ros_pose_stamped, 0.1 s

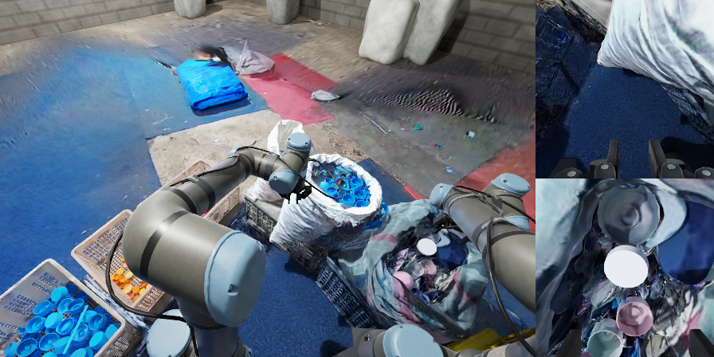R 378 -616 800, 0 0 -100, -43 -90 0, 87. L 481 -21 847, 4 -4 -100, -3 -100 4, 28. Camera -91 61 1606, 67 3 -74, 5 -100 1
right_pose: {position: {x: 0.3778, y: -0.6155, z: 0.8005}, orientation: {x: -0.975, y: 0.220, z: 0.002, w: 0.001}}
right_gripper: {position: 0.0874}
left_pose: {position: {x: 0.4814, y: -0.0206, z: 0.8467}, orientation: {x: 0.999, y: -0.015, z: 0.022, w: 0.022}}
left_gripper: {position: 0.0278}

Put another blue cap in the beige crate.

right_gripper: {position: 0.0876}
left_pose: {position: {x: 0.4990, y: -0.0980, z: 0.8469}, orientation: {x: 0.998, y: -0.058, z: 0.026, w: 0.023}}
left_gripper: {position: 0.0282}
